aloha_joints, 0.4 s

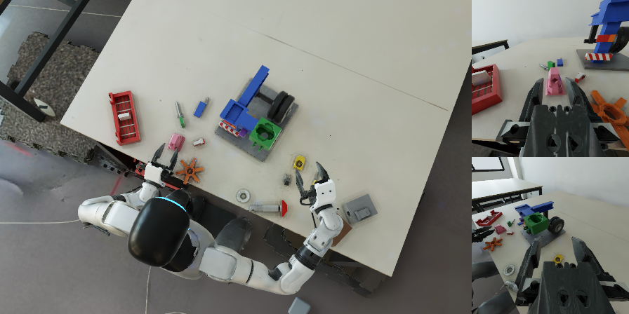R joints -13 -68 -13 11 54 22 57, 333 -253 222, 73 65 -20, 66 -75 0, 57. L joints 5 45 -52 0 -23 -41 48, 257 168 45, 100 3 -1, 3 -100 -1, 41. Camera 27 -169 1398, 21 9 -97, 41 -91 0
[0.090, 0.794, -0.912, 0.004, -0.398, -0.708, 0.834, 0.49, -0.225, -1.184, -0.232, 0.195, 0.950, 0.382, 0.987, 0.67]

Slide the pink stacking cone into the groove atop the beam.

[0.046, 0.783, -0.906, 0.033, -0.435, -0.697, 0.800, 0.49, -0.225, -1.184, -0.232, 0.195, 0.950, 0.382, 0.987, 0.68]
